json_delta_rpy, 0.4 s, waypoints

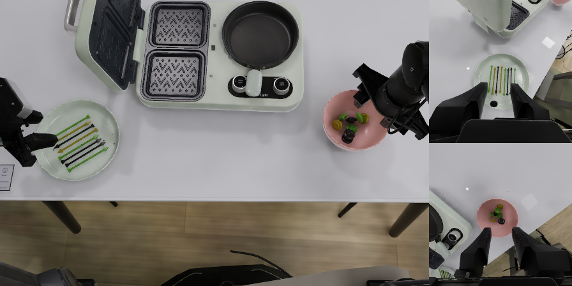R 323 -266 130, 12 2 -99, -74 -67 -10, 39. L 308 357 105, 30 -50 -81, -83 -56 4, 39. Camera 2 -4 857, 34 4 -94, 0 -100 -4

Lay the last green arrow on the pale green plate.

{"done": true}
